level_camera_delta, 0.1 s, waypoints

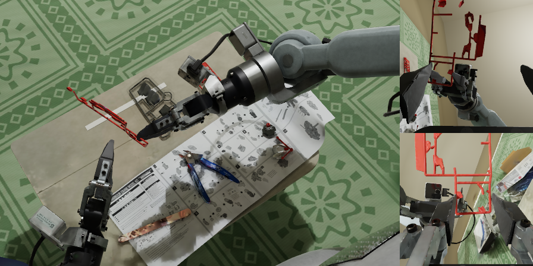R -92 763 385, -88 6 -48, -11 94 32, 38. L -132 712 331, 18 -6 98, 19 -98 -9, 91. Camera 950, 0 89 45, 100 0 0

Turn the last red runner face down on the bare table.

R479537536530484497462 L491501492499502503501
